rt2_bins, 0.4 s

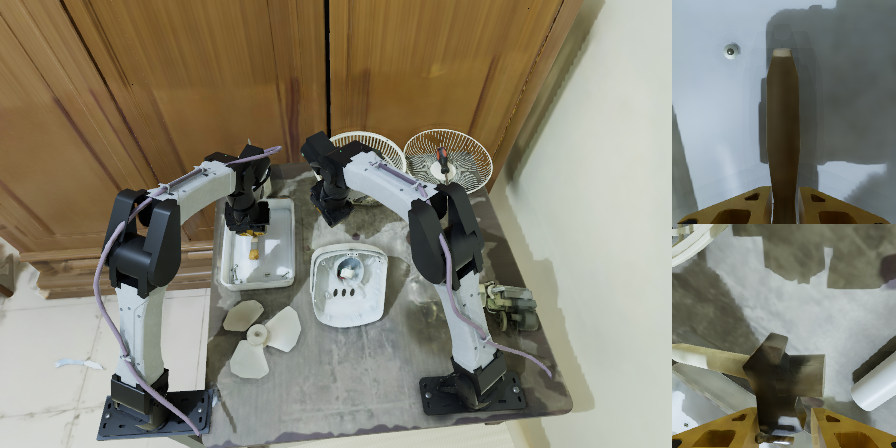R 401 -44 91, 22 14 -96, -81 -52 -27, 22. L 396 135 41, 7 -3 -100, -1 -100 3, 11. Camera -177 -28 880, 57 -4 -82, -6 -100 0

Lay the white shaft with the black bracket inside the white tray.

0 128 128 128 128 128 128 255 128 128 128 129 127 127 152
